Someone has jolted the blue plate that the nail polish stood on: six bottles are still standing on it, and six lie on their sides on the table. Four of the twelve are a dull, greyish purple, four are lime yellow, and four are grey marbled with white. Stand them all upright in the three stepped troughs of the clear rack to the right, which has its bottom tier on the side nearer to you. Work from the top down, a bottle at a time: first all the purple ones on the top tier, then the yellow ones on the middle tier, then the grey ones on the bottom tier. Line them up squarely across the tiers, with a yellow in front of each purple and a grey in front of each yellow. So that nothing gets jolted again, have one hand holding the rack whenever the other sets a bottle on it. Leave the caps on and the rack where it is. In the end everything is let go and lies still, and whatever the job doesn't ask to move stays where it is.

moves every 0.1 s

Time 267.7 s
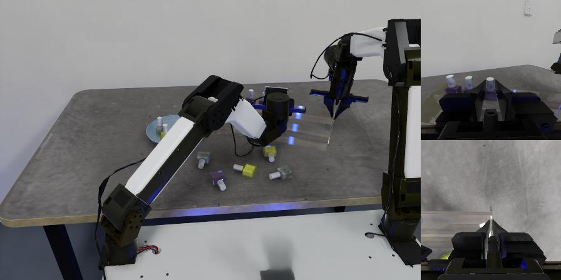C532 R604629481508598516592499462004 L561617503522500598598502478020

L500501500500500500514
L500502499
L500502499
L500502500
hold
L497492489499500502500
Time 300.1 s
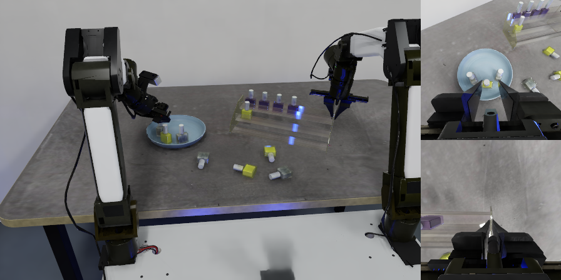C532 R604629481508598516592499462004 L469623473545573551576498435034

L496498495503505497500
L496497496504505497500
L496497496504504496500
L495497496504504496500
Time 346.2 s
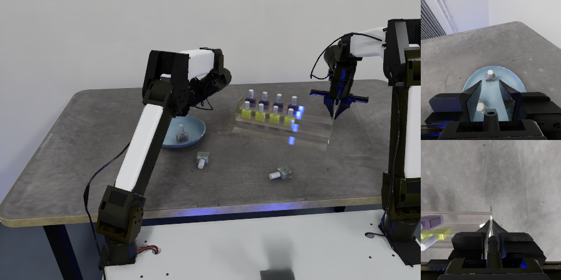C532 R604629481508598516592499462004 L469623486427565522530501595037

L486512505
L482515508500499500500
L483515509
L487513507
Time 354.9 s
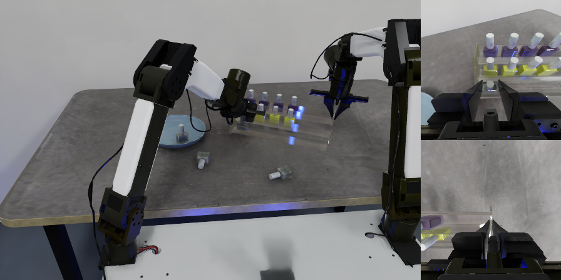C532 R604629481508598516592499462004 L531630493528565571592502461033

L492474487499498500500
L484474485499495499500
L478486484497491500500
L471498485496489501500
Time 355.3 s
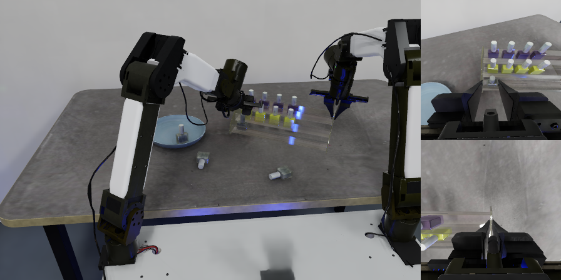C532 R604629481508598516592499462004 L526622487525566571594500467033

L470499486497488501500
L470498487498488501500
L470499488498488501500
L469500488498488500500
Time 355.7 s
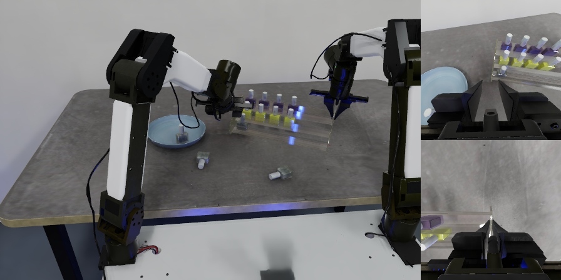C532 R604629481508598516592499462004 L516622482516568572598499479033

L469500488498488500500
L469500488498488501500
L469501488499488501500
L469501487499488501500
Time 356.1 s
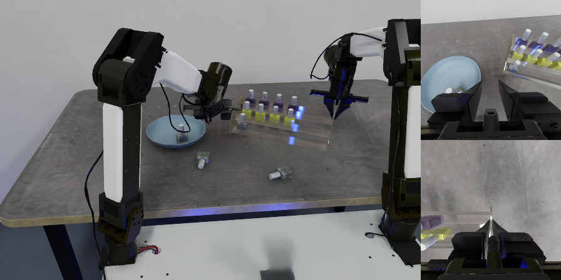C532 R604629481508598516592499462004 L505622477506570571600499493033

L470501488500488501500
L474500490500488501500
L477500492500488501500
L482500494500488501500
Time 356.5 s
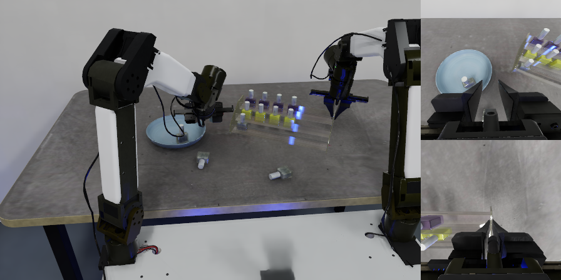C532 R604629481508598516592499462004 L498623473496570571600499506033

L484500496501487501500
L487500496501488501500
L488500495501488502500
L488501495501488502500
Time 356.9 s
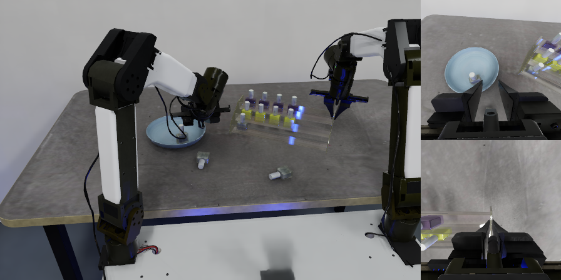C532 R604629481508598516592499462004 L494623472486570571598500519033

L488500496501488502500
L488498497502488502500
L488498497503488502500
L489498496503488502500
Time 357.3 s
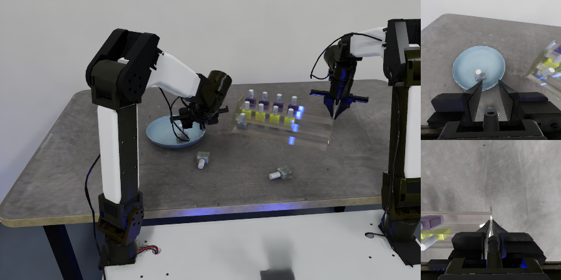C532 R604629481508598516592499462004 L491624470476568569595501532033

L488498496503488502500
L488498496503488502500
L488498496504488503500
L491498498503492502500
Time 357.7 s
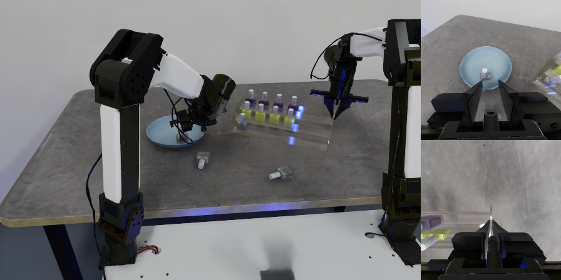C532 R604629481508598516592499462004 L488624469466565568590501544033

L491497498503492502500
L490497497504491503500
L491498497503493503500
L494498498502496502500
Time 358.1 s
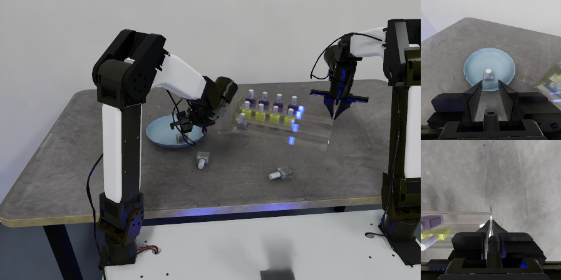C532 R604629481508598516592499462004 L486624469461563567587500550033

L495498499
L496498499
L496498499
L496498499
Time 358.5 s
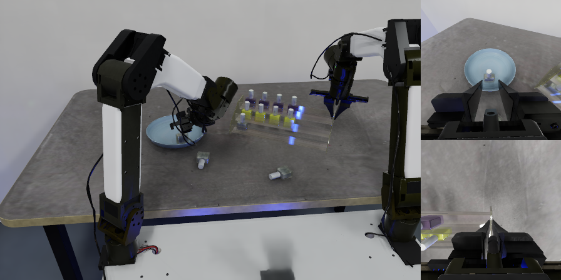C532 R604629481508598516592499462004 L485624468460562567586500551033

L497499499
L498499500
hold
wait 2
L496505507
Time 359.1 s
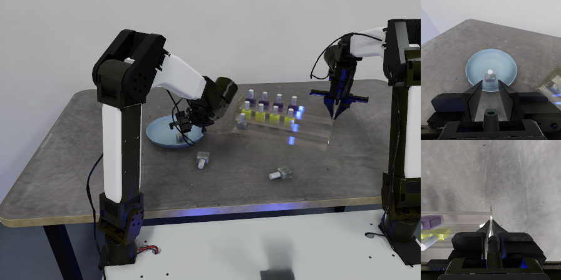C532 R604629481508598516592499462004 L485624469459562567586501552033

L492511513
L491515517
L493515517
L495513515
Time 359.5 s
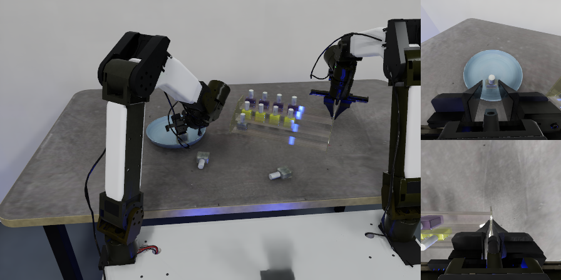C532 R604629481508598516592499462004 L481628473457561566585502553033

L496511512
L499508509
L500507507
L500505506
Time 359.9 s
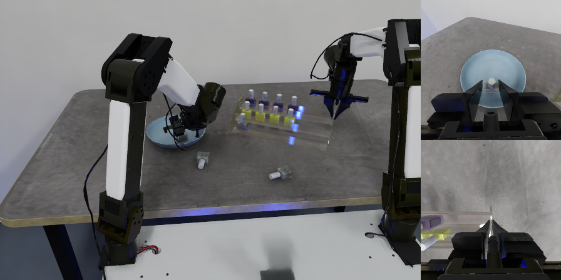C532 R604629481508598516592499462004 L479631477457561567585502553033

L500504505
L502502504500501499474
L503502503500501499474
L502501502500501499486
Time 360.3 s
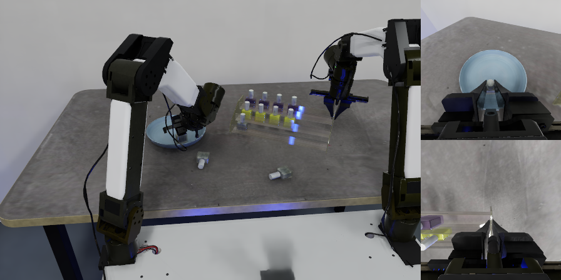C532 R604629481508598516592499462004 L478632478457561567585502553015

L502501501500501499493
L502501501500501499493
L502501501500501499493
L509487501499504499490
L515474501498507499490
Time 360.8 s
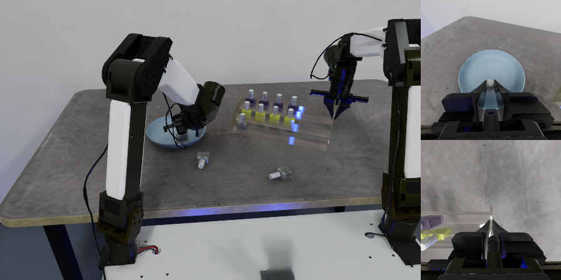C532 R604629481508598516592499462004 L480630478460562567586501550015

L512477501499505499490
L505491499
L500501498
hold
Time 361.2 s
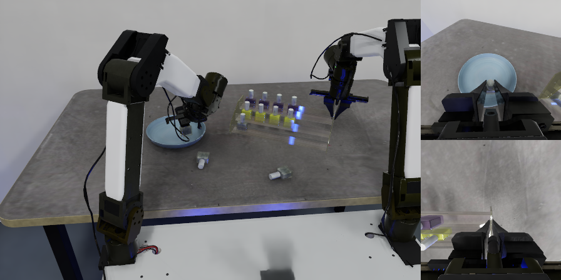C532 R604629481508598516592499462004 L482625478462563568588501548015

hold
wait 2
L504496500500502500490
L508492500500504500490
L513487501500506499490
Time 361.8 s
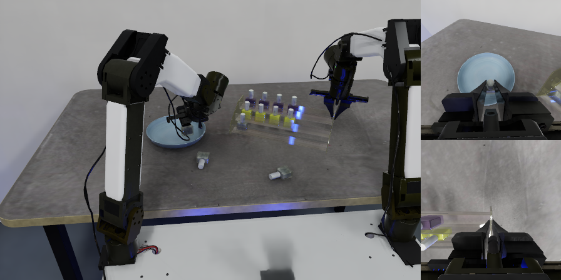C532 R604629481508598516592499462004 L484624478465563569589501545015

L517484501499507499490
L522483501499509499490
L526484500498511499490
L528486501499513499490
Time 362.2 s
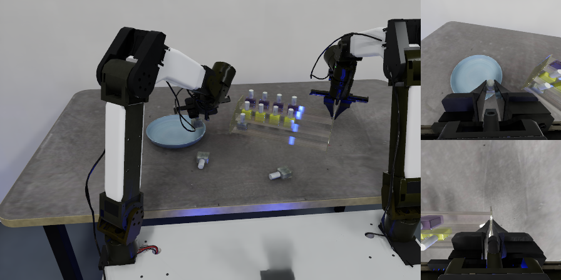C532 R604629481508598516592499462004 L493618478474565572594500533015

L528489501499513500490
L529491502499513500490
L530491503499512500490
L530494503499512500490
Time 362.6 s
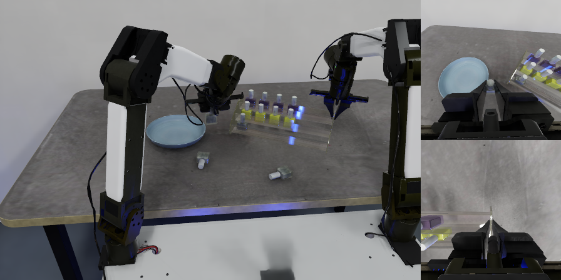C532 R604629481508598516592499462004 L504615479486566574598500518015

L530495503500513500490
L530496503500513499490
L531495505501513499490
L531495506502513499490
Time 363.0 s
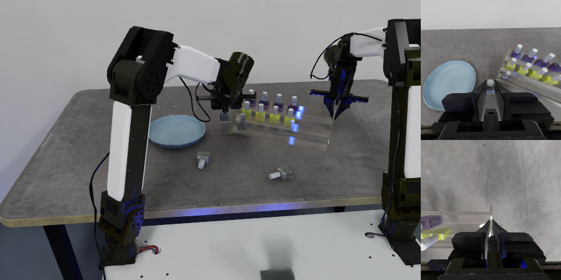C532 R604629481508598516592499462004 L516614480499567575600500501015

L532496506502513499490
L532497506502513499490
L532498507502513499490
L531499508503513499490
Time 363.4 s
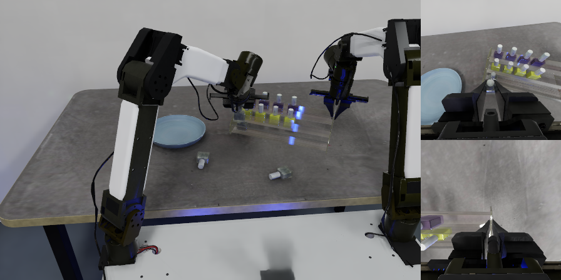C532 R604629481508598516592499462004 L527615482511566575599500485015

L531500509503513499490
L529502511503513499490
L528504512503513499490
L523508512503511499490
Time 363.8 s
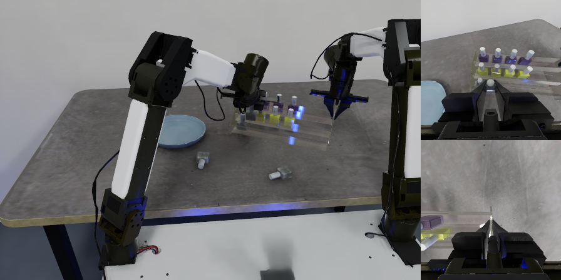C532 R604629481508598516592499462004 L537617485523564573595501470015

L519510512503509499490
L512514510503506499490
L507516507503504499490
L504515505502502499490
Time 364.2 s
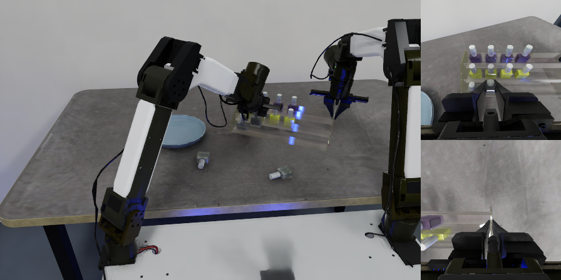C532 R604629481508598516592499462004 L541624487528563573593502463015

L503513504
L503510504501501499490
L502508503
L502507503501502499490
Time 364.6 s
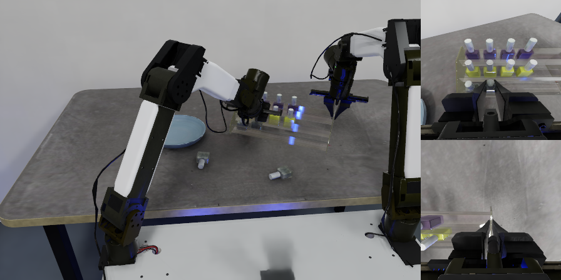C532 R604629481508598516592499462004 L542627488528563572592502462015

L501505503
L501506502
L501507502
L501507502
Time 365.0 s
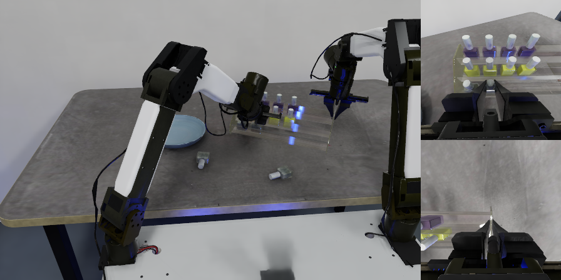C532 R604629481508598516592499462004 L542630488529563572592502461015

L501503501
hold
hold
hold
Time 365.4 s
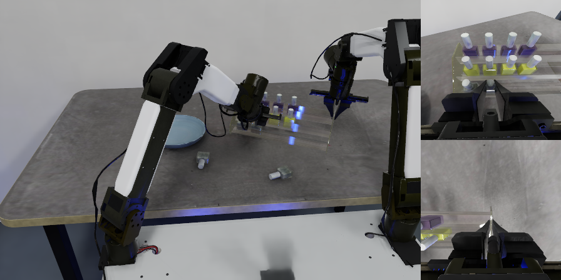C532 R604629481508598516592499462004 L542631488529562572592502461015

hold
hold
hold
hold
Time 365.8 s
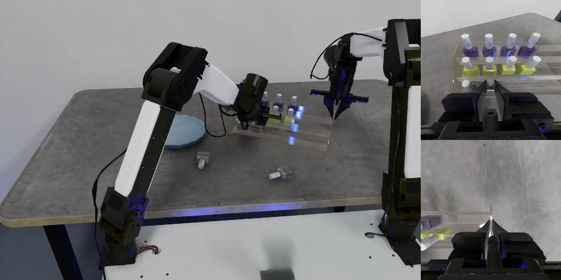C532 R604629481508598516592499462004 L542631488530562573592501461015

hold
L500501501500500500519
L500501500500500500520
L500500500500500500514
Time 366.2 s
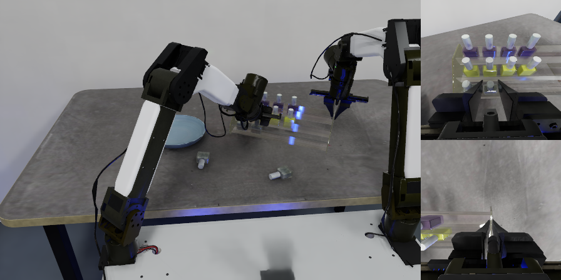C532 R604629481508598516592499462004 L542631489530562573592501461033

hold
hold
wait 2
L497489493500501501500
L493477487500502503500
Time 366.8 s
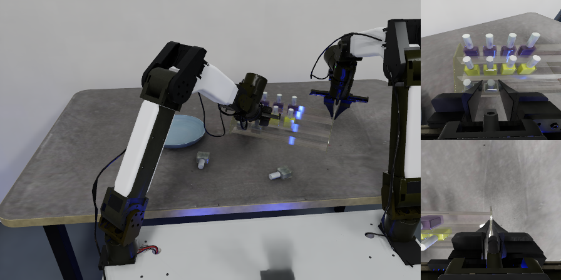C532 R604629481508598516592499462004 L541629487530562572592502460033

L490477483502506509500
L488486482503510514500
L484499481502512518500
L483501482503513518500
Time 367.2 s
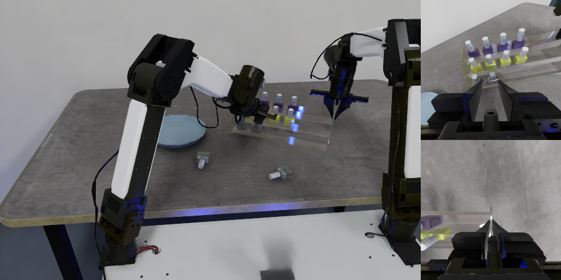C532 R604629481508598516592499462004 L537624480529565570584518449033

L483500483504513518500
L483500483503513517500
L482500483503514517500
L483501484503514517500
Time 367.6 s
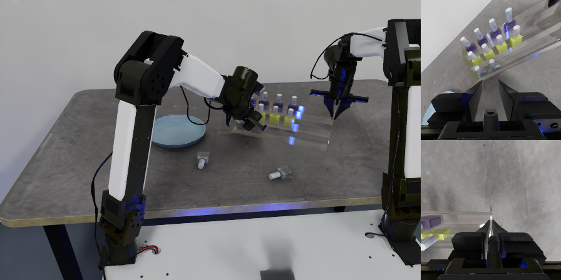C532 R604629481508598516592499462004 L530625473526569568568537437033

L484501484503514517500
L484502483503514517500
L483502483502515516500
L483502483502515516500
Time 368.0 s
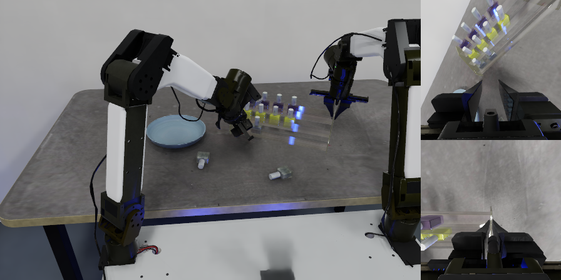C532 R604629481508598516592499462004 L524626466524572565546551427033

L483502483502515516500
L484502482502515516500
L484503483502516516500
L484503483501516515500
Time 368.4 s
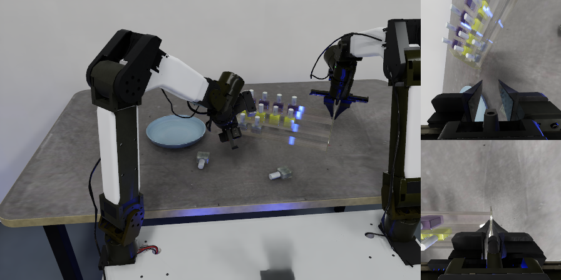C532 R604629481508598516592499462004 L517627460521575563520559422033

L484503483501516515500
L484503482501516515500
L484504482501516515500
L484504482500516514500
